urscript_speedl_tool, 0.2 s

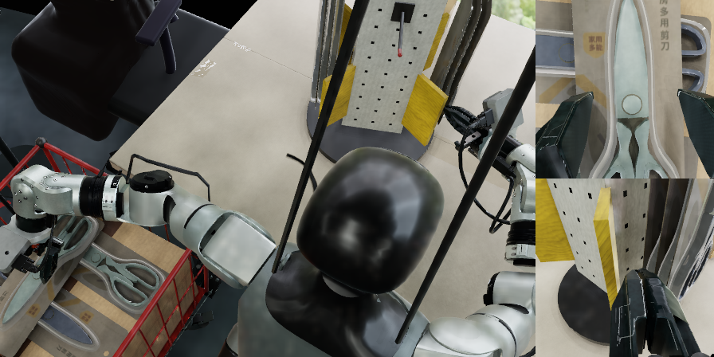R 297 704 553, -55 17 82, 83 4 55, 0. L -396 854 339, -28 86 -42, -90 -8 43, 59. Camera 870, 0 86 52, 100 0 0

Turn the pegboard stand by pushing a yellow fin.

speedl(in_tool([0.006, -0.036, 0.053, -0.01, 0.00, -0.02]), a=5) # right
rq_move(255) # right
speedl(in_tool([0.000, 0.000, 0.000, 0.00, 0.00, 0.00]), a=5) # left
rq_move(70) # left
